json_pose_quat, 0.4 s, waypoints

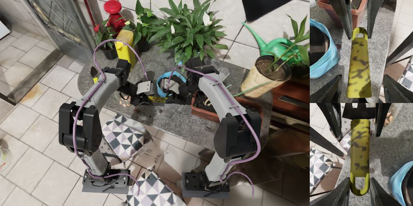R 341 -40 187, -3 63 -77, 100 -4 -7, 25. L 340 41 187, -4 -78 -62, -100 3 2, 51. Camera -15 14 832, 46 1 -89, 4 -100 1
{"right": {"position": [0.341, -0.040, 0.187], "rotation": [0.257, -0.686, -0.645, -0.217], "gripper": 0.025}, "left": {"position": [0.340, 0.041, 0.187], "rotation": [0.320, 0.630, -0.643, 0.294], "gripper": 0.051}}

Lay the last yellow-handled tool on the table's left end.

{"right": {"gripper": 0.012}, "left": {"position": [0.343, 0.036, 0.186], "rotation": [0.317, 0.628, -0.644, 0.301], "gripper": 0.011}}
